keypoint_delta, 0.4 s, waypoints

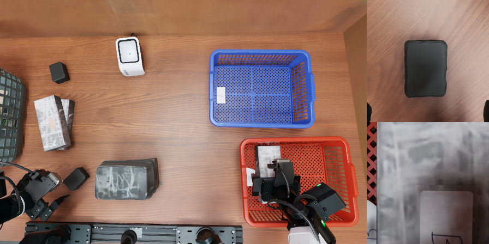R 265 663 -101, -2 93 37, 100 1 3, 97. L -431 594 -131, 17 97 18, 73 0 -68, 86. Camera 699, -4 99 13, 100 4 0

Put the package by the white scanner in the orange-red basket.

R501437501496500499505499499 L498559500497500502504501496
